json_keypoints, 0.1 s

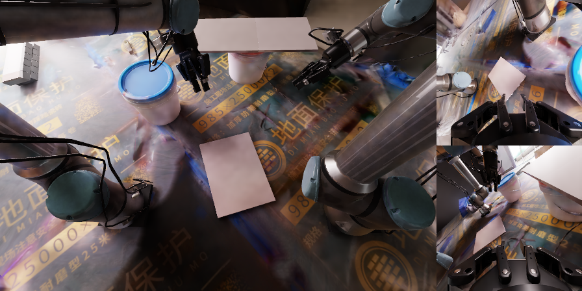R 428 -241 157, -33 74 -59, 85 -5 -53, 41. L 353 108 215, -53 -32 -79, 40 73 -56, 40. Camera -64 32 651, 43 3 -90, 2 -100 -2
{"right": {"points": [467.1, -330.0, 227.8, 402.4, -239.7, 173.1, 453.8, -242.8, 140.9]}, "left": {"points": [416.5, 146.1, 309.7, 365.2, 130.2, 198.2, 341.3, 86.2, 231.8]}}

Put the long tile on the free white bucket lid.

{"right": {"points": [461.9, -314.2, 226.8, 393.6, -230.6, 166.3, 446.5, -230.5, 137.0]}, "left": {"points": [392.1, 136.3, 304.8, 343.7, 124.6, 191.5, 319.0, 79.3, 222.9]}}
